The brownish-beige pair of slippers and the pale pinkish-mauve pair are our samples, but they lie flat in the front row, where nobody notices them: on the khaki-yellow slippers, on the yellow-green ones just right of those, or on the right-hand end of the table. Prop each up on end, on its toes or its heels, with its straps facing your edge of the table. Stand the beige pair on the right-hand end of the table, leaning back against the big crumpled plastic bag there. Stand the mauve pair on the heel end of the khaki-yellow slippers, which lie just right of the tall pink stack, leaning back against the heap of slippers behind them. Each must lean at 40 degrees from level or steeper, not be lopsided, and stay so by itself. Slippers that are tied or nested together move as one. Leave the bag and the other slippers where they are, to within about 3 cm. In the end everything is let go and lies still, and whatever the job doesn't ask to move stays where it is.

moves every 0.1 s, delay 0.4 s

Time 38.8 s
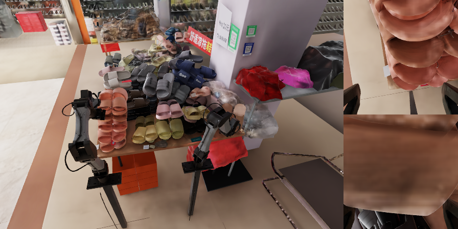C539 R603744530491531595496595468098 L382685470492584554600509501090

R496473468506495496500 L525501495505504510494
R494474465505494496500 L527501496506505511494
R494475466505494496500 L525500497506504510500
R494476481507494493500 L525500499507503511495
R494478495507493492500 L528501502507504512495
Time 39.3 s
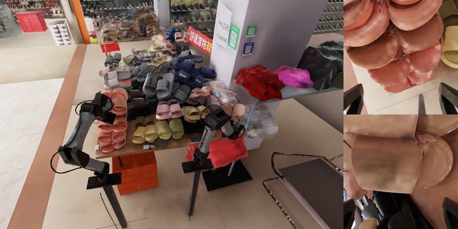C539 R606743518494534594493594466098 L398686468494580559596520483084

R493481501506494495500 L527503503506503511500
R494483502505495497500 L527504505507503512494
R496483502505496497500 L530504507508503512494
R497483502505497497500 L529503507508503512500
R498485501504498498500 L531504509508503513500
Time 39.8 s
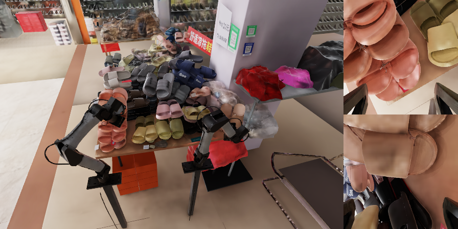C539 R606740507492534594494594466098 L415686466495575566588535467074

R499490501503498499500 L533503510509504513500
R500495501 L533501511509504512500
R501497500 L533499512509504512493
R502499500 L535497513510505512493
L537495514510506512500
